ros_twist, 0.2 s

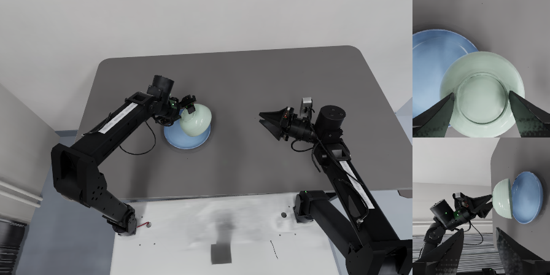R 252 -161 246, 53 83 -17, -2 -19 -98, 37. L 356 83 155, 39 -45 -80, 8 -85 52, 61. Camera -131 22 843, 48 -1 -88, -6 -100 -2

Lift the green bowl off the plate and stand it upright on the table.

right_twist: {linear: {x: 0.023, y: 0.038, z: -0.002}, angular: {x: 0.00, y: 0.00, z: 0.00}}
right_gripper: {position: 0.036}
left_twist: {linear: {x: -0.015, y: -0.019, z: -0.009}, angular: {x: -0.72, y: -0.05, z: -0.01}}
left_gripper: {position: 0.040}
